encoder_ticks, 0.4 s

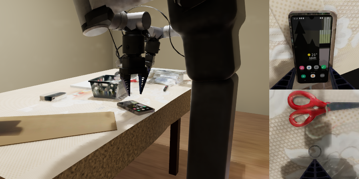R joints -42 -55 15 -52 -62 76 -115, 448 -480 34, 24 7 -97, 26 -97 0, 0. L joints -72 38 -73 -118 69 90 20, 240 47 66, 0 0 -100, -44 -90 0, 55. Camera -216 866 294, 47 -85 -22, -87 -49 0
1571,1418,2214,1452,1337,2913,734,0,1233,2481,1218,710,2835,3068,2280,55

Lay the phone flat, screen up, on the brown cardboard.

1553,1437,2221,1498,1344,2894,713,37,1252,2466,1189,737,2802,3045,2290,103
